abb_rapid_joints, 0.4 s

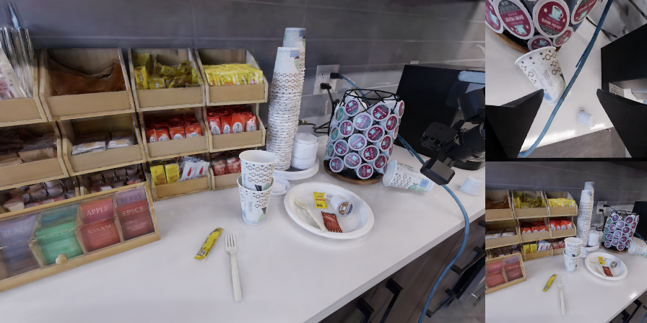R joints -26 96 63 -13 6 -48, 400 -212 114, 58 -39 -71, 15 -81 57, 85. Camera 99 537 417, 80 -38 -47, -43 -90 2
MoveAbsJ [-25.7,95.9,63.4,-13.1,5.7,-48.4], vmax, fine, tool0;
g_MoveTo 84.8;

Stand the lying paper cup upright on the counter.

MoveAbsJ [-18.5,100.8,67.3,-19.5,7.9,-64.4], vmax, fine, tool0;
g_MoveTo 86.0;
